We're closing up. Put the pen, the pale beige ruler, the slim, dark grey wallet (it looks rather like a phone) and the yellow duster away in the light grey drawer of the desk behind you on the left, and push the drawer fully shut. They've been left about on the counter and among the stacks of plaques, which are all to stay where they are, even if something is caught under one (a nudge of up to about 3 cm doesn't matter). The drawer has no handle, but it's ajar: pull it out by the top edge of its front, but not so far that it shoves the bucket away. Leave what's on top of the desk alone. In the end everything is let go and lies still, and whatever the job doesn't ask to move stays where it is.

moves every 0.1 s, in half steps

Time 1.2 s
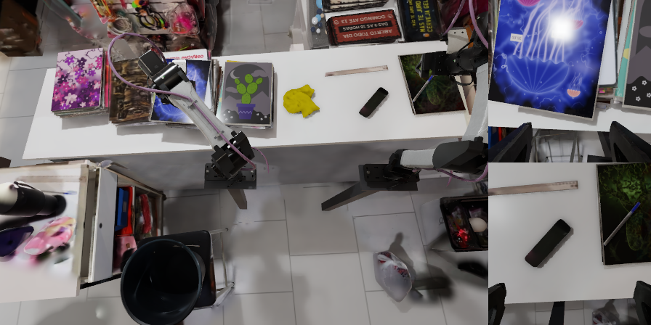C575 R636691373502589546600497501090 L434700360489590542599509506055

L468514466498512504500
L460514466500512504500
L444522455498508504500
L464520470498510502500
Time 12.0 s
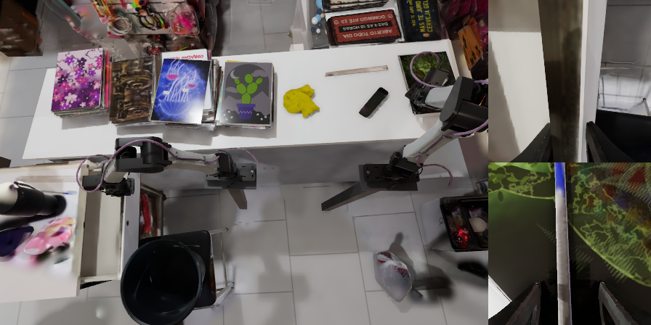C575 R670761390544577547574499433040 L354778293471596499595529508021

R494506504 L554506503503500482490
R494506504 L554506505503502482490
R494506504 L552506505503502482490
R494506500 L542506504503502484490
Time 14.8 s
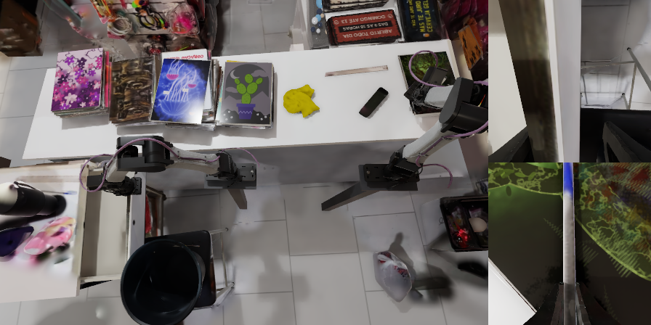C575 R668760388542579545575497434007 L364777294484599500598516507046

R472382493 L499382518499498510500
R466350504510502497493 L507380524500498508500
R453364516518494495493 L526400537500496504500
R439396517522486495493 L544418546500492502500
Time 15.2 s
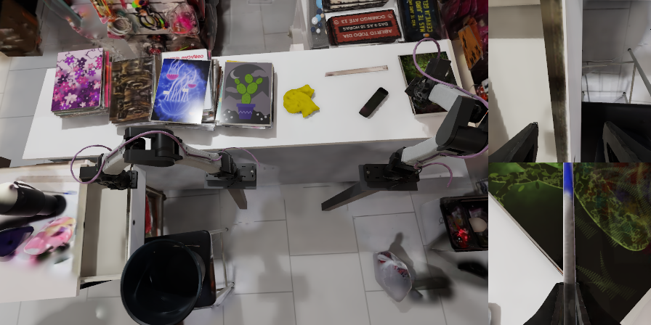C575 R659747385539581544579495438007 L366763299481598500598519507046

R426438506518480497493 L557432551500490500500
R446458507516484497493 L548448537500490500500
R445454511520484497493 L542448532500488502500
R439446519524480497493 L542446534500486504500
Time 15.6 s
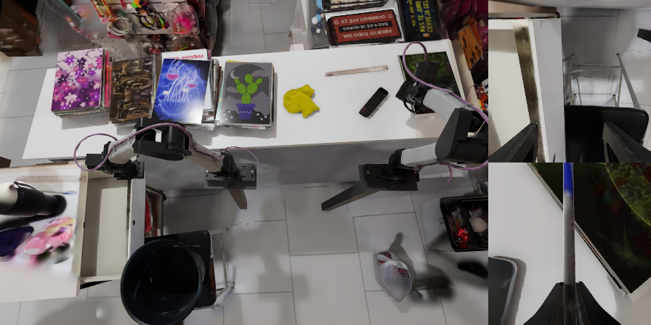C575 R648747381533583545586494449007 L375758307485599501598515509046

R421442520526474497493 L554442543498484504500
R441442525528482497493 L540446536498488506500
R443446525528482499493 L540446536500488506500
R437448523526482499493 L544448534500486504500
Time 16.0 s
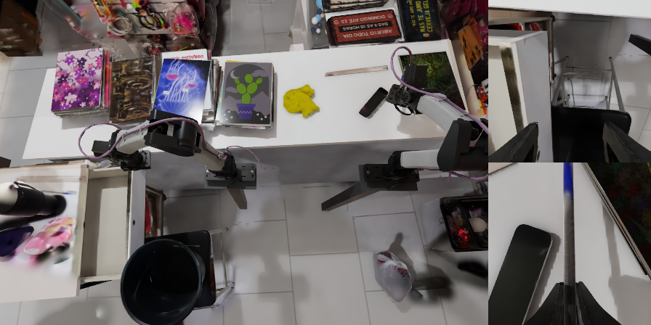C575 R636746380526583549592494462007 L383753314486599501598514512046

R419446520526476501493 L556444541500484502500
R439444525528484501493 L542450534498488502500
R441444523528484503493 L544450534500486502500
R435446521528484505493 L550452535498484502500
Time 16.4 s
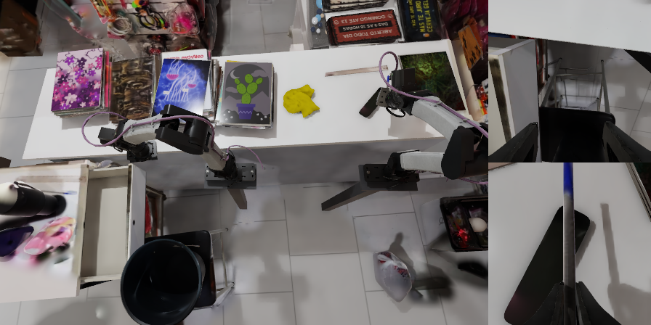C575 R627745378520583552596494473007 L390748321487599501598513515046

R415446518526478505493 L560448539498484502500
R433446523528484505493 L546452532500488504500
R435446523526486507493 L546452530500486502500
R429444524528484509493 L550456533500484500500
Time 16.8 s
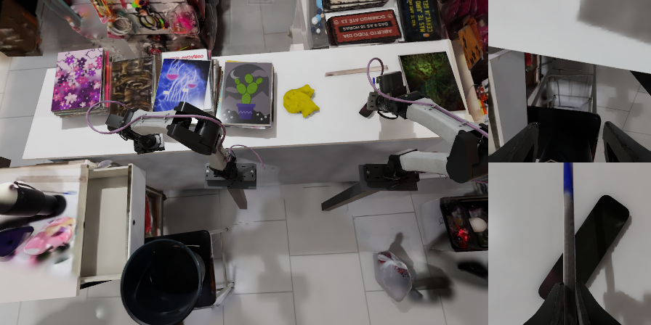C575 R614745376512584553599493489007 L399742328489599501598511519046

R411442523528478509493 L562452541500484500500
R426440528529484512493 L548456533500486502500
R426436530527486513493 L549454529500484502500
R418434532527484513493 L552454531500482502500
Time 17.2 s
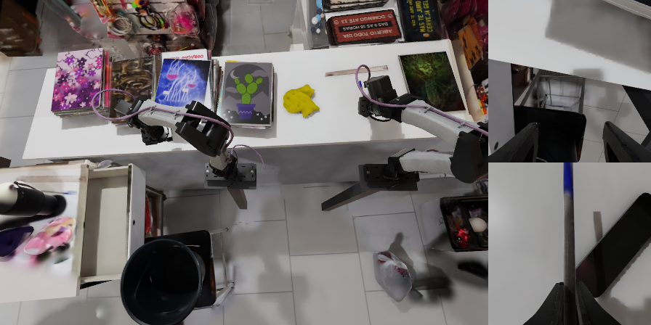C575 R603745373505584554600493503007 L408738335492600501597508522046

R398432531527478515493 L558448541500482502500
R416434536527484515493 L544450534502486506500
R416434534527484517493 L540446532502484506500
R408432533527482519493 L540442536504482506500
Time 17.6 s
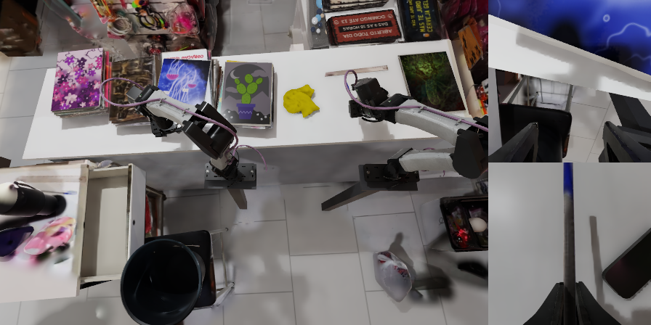C575 R593744371498584554598492516007 L417734342494600499597506525046

R388430530527476519493 L548436547504482506500
R404430533527482521493 L538444538506484506500
R402430533527482523493 L540450534506482506500
R396428533525480523493 L548454537506482504500
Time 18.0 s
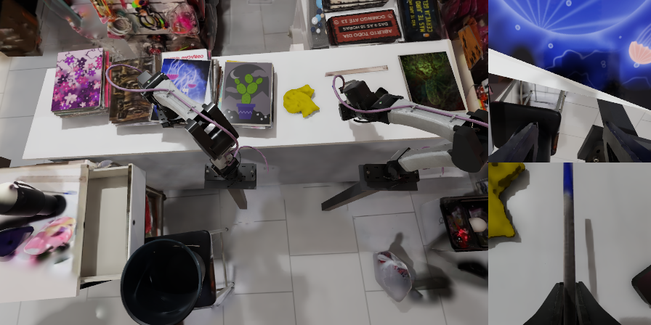C575 R582744369492585553595492529007 L425730349495600499596505529046

R378426530525474525493 L558450547506482504500
R394426533525480525493 L542452538508484506500
R392428528523478527493 L544458534508482504500
R385428524521476527493 L552466535508480502500
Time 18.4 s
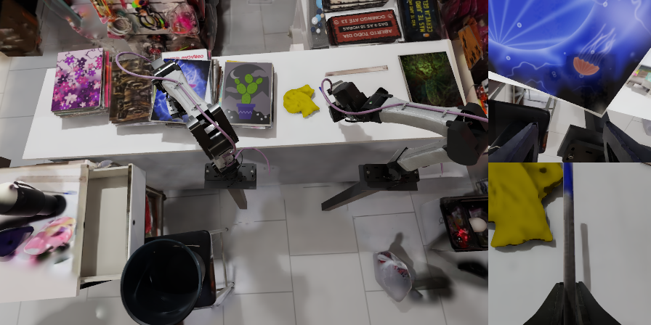C575 R571743368485584551591492540007 L434726355496600498595504532046

R369428519521470529493 L566466543508482502500
R385428522521476529493 L550468537510484503500
R387426520521476529493 L550470533510482503500
R381426520519474529493 L556474533508480502500
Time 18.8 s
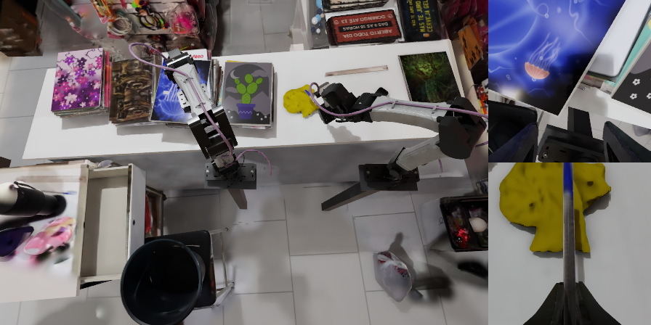C575 R560742367478585549585492552007 L444725361498600498593503536046

R365424515519468529493 L570476538508482502500
R383426518516474531493 L554478531510484503500
R413428520517484529493 L553480527508480500500
R439430523517492529493 L559480527508480500500
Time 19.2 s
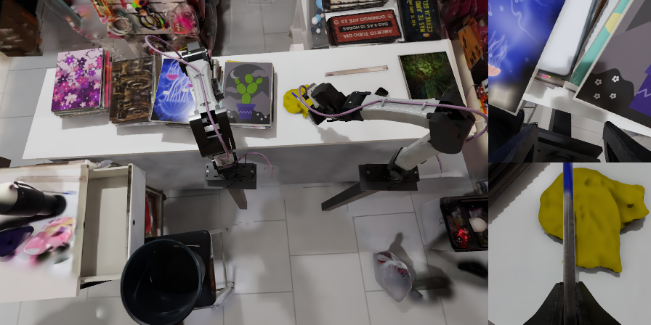C575 R550741366472585545579494561007 L456725365498600499592502539046

R447432525517496529493 L572480532508482500500
R449432525517496529493 L557480527508484500500
R449432525517498529493 L557480527508482498500
R451432525517498529493 L561478527508480498500
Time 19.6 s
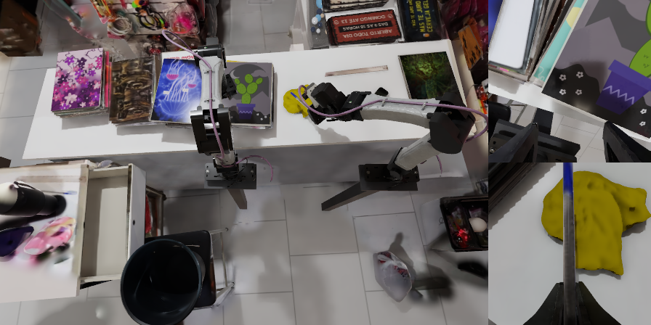C575 R549741366471584545578494562007 L466724368500600499591500542046

R455436524517498527493 L577478530510482499500
R463446518515498523493 L561480525510484499500
R475458513511500517493 L559480527510482499500
R484472509507500510493 L562480531510480499500
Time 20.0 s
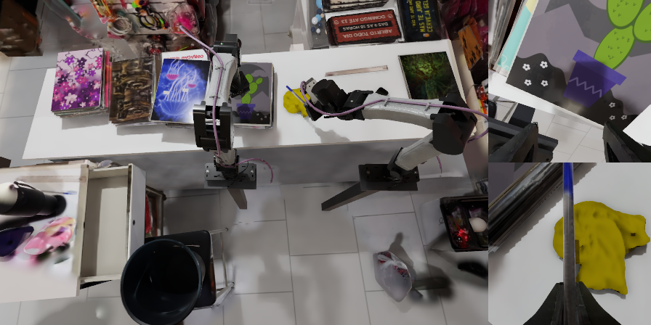C575 R545735368463579549578498562007 L477724370501600499589499545046

R492484506504500506493 L576478538510482499500
R500496502 L560480533510484499500
L560478533512482497500
R504504498 L566478533512482497500
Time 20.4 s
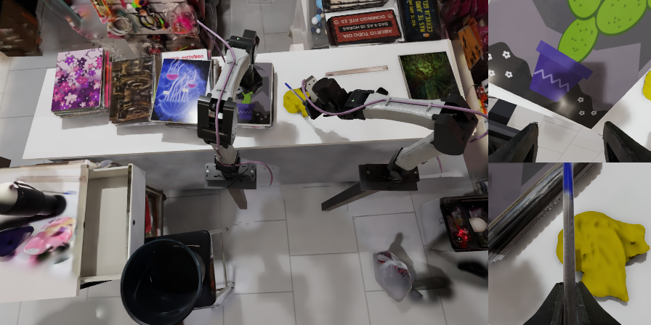C575 R543732369460576551578499562007 L490723373502600499587498550046

R504506498 L580478538512484497500
R504506498 L564480533512486497500
R504506498 L562480533510484497500
R504506498 L566478533510484495500
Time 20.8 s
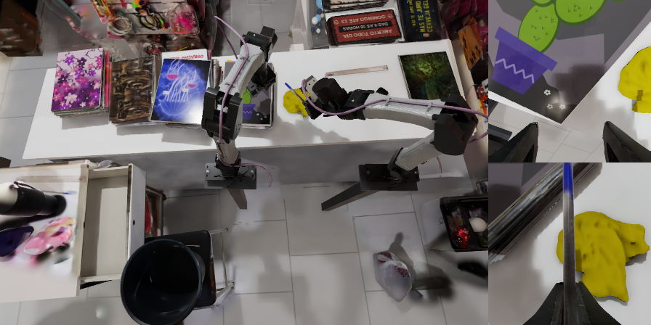C575 R543732369460576551578499562007 L500723375503600500585497552046

R504506498 L580476538512484495500
R504506498 L565480527510486495500
R504506498 L565482527508486496500
R504506498 L571482530508484496500
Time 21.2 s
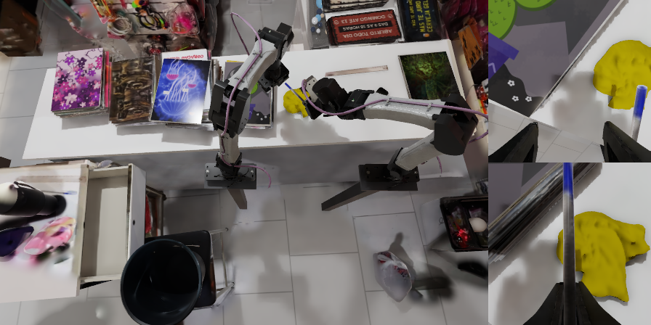C575 R543732369460576551578499562007 L513723379505600502583494556046

R504506498 L582484534508484494500
R504506498 L583502524502486498500
R504506498 L571514518498486500500
R504506498 L553516515496488500500
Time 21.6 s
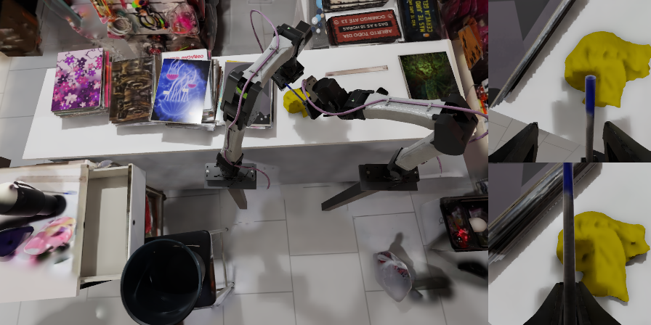C575 R543732369460576551578499562007 L526726382506600500580495559046

R504506498 L534520510496490500500
R504506500 L518518507498492500500
R502504500 L512516507
L512516509502496500500
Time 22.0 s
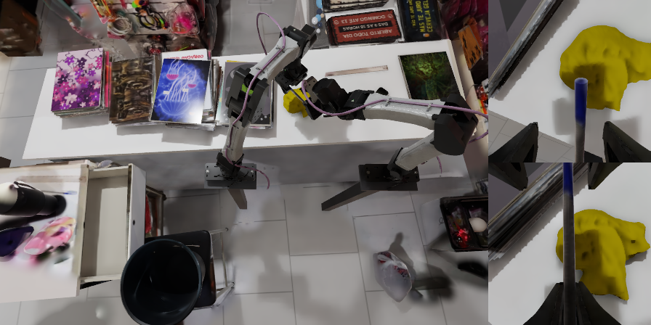C575 R543733369461577551578499562007 L529730382505600497579498562046

L510518507
L510518507500498500500
L508516504
L506514504500498500500
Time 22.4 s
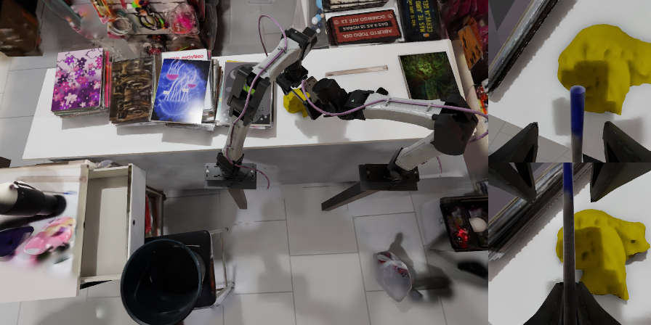C575 R543733369461577551578499562007 L530733382505600495578499562046

L506514504
L506512504
L504508504
L502502504
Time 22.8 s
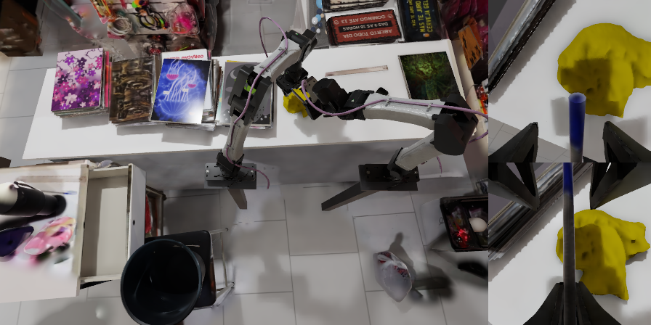C575 R543733369461577551578499562007 L531736382505600494578500562046

L502498506
L502498504
L502498504
L502498504
L500498504
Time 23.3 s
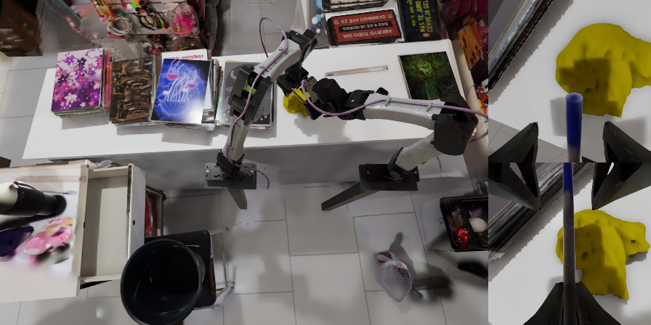C575 R543733369461577551578499562007 L531736382505600495578499563046

hold
hold
hold
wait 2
L498498502500500502460
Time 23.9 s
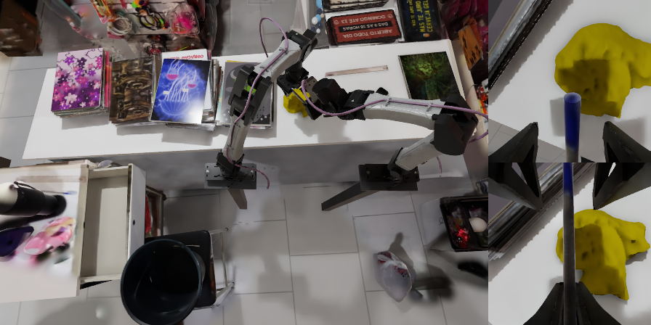C575 R543733369461577551578499562007 L531736382505600495578499563036

L498498502500500502460
L500498502500500502474
L498498500500500502493
L498498500500500502493
L498498500500500502493
hold
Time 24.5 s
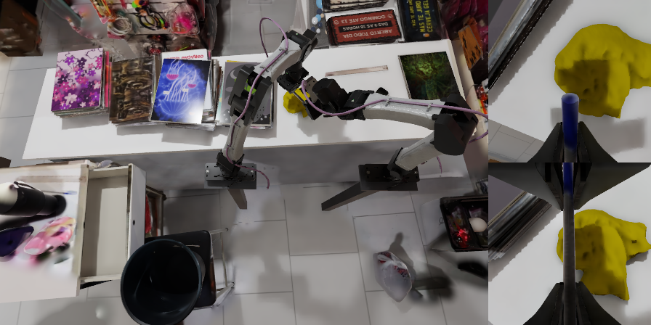C575 R543733369460577551578499563007 L531736383505600495578499563008

hold
hold
hold
hold
R502502500500502498533
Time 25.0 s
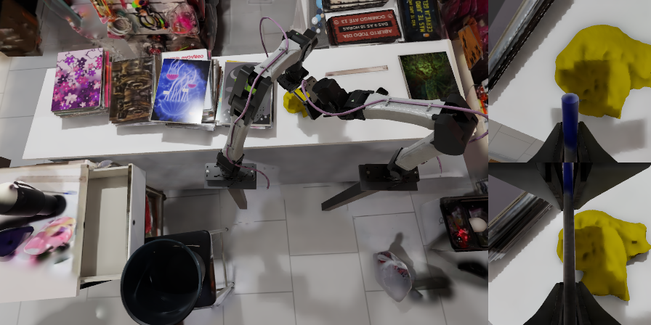C575 R543733369460576551578499563011 L531735383505600495578499563008

R502502500500502498533
R502500500500502498524
L504500500
R500496502 L506500500
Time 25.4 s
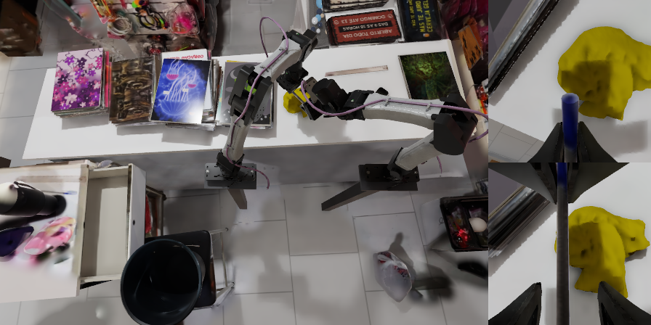C575 R544734369462577550578498562039 L530735382503600495578501563008

R498494502 L506500500
R518474495502498502500 L506500502
R541454488500496502500 L504500502
R547446486500494502500 L504500502
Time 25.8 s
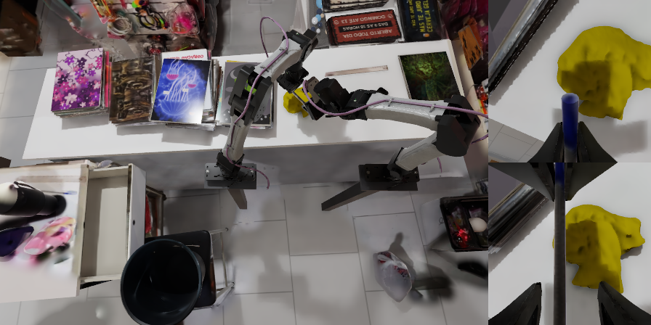C575 R545732368462578550578497562039 L530735382503600495578500563008

R562446493500490504500
R574464502498486500500
R574482502496484496500
R572492510496478496500
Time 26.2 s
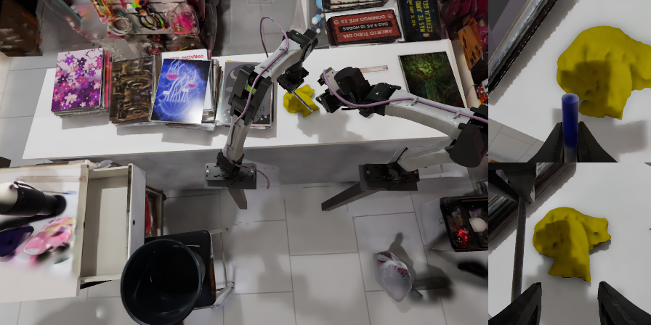C575 R558723371461576552578497563039 L531735383504600495578500563008

R565498515496470496500
R565504521496468496500
R557510525496462494513 L472492495500502500493
R545512522496458494513 L442486489498506502493
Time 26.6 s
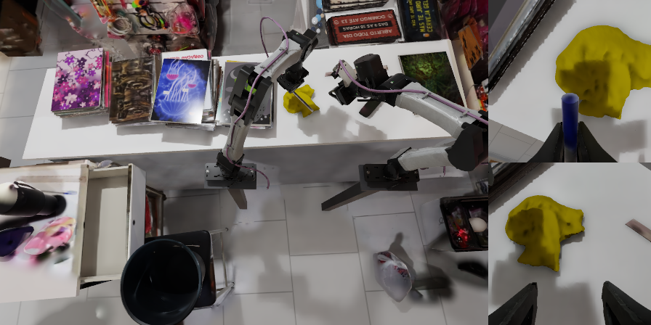C575 R571725378461579547573495568048 L530736382504600495578500563008

R541514526494456494507 L417478482498508502493
R523508519496462496500 L425470484502506502493
R519502525498460498500 L423460480504508500493
R521502529500458498500 L419462476502512502493
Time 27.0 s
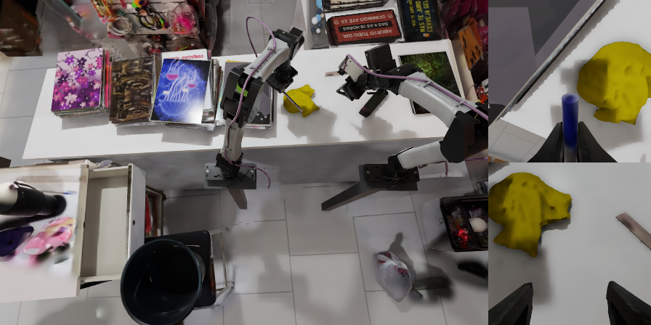C575 R579729384460583539563494578051 L520733382504600494579500562008

R530508540498456498500 L405468469500512506493
R525506529498464498500 L419472476500510506493
R523508525498462498500 L417474472500512506493
R525506527498460498500 L415474470500514506493
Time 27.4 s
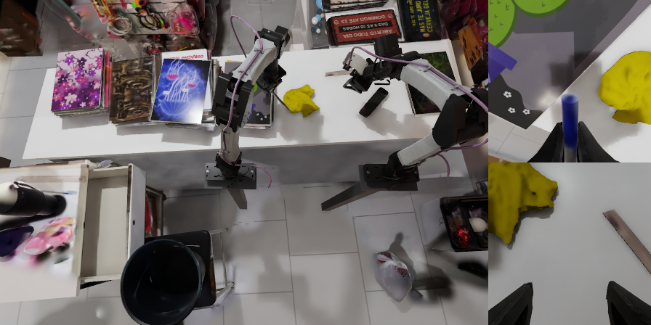C575 R585732391460586532552492585051 L509730380504600494580500560008

R532510538496458498500 L400472467498512508493
R529508528496468500500 L415474472500510508493
R527510521496466500500 L417476470500512508493
R527510521494462498500 L414482465498514508493
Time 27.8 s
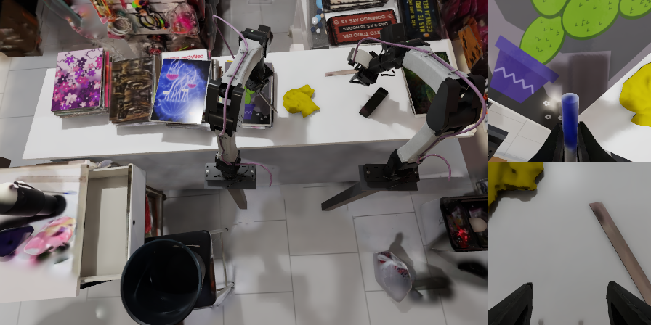C575 R592735398461588526542492590051 L498727379503600495581501558008

R534514536494460498500 L402482463496514508493
R529512526494468500500 L418482468498512508493
R531514518492468500500 L420484466498514508493
R529512518490466499500 L418486464498516506493
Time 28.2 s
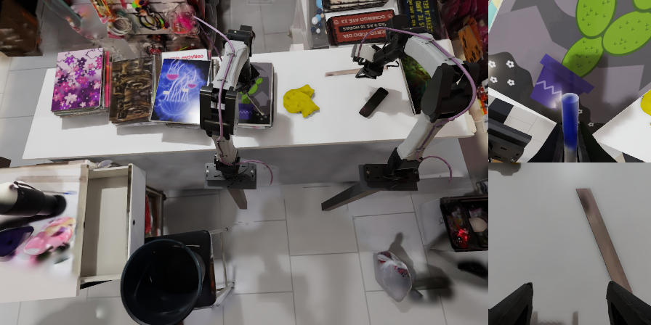C575 R599738406462591519527491596051 L485725377501600494583502556008

R536514532492464498500 L404486461498516506493
R531514520492470500500 L420488466498512508493
R533518512490470499500 L424488464498516508493
R533518512488470497500 L422490464498516508493
